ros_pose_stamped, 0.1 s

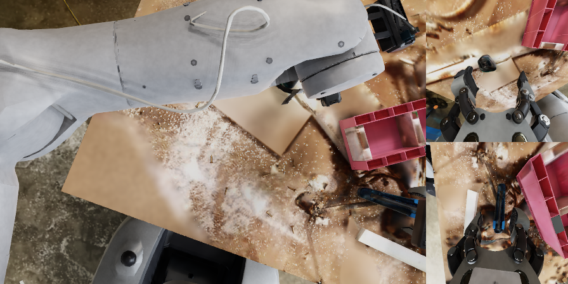R 323 -273 61, -6 49 -87, 99 10 -1, 59. L 479 -32 120, 17 -22 -96, -77 -63 0, 88. Camera 288 98 713, 5 -1 -100, 32 -95 3
right_pose: {position: {x: 0.3228, y: -0.2729, z: 0.0614}, orientation: {x: -0.649, y: -0.717, z: -0.167, w: 0.194}}
right_gripper: {position: 0.0591}
left_pose: {position: {x: 0.4791, y: -0.0320, z: 0.1201}, orientation: {x: 0.895, y: -0.423, z: 0.126, w: 0.062}}
left_gripper: {position: 0.0880}

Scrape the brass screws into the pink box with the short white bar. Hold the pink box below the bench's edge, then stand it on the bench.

right_pose: {position: {x: 0.3010, y: -0.2797, z: 0.0764}, orientation: {x: -0.669, y: -0.697, z: -0.180, w: 0.186}}
right_gripper: {position: 0.0603}
left_pose: {position: {x: 0.4564, y: -0.0972, z: 0.1249}, orientation: {x: 0.874, y: -0.432, z: 0.197, w: 0.102}}
left_gripper: {position: 0.0741}
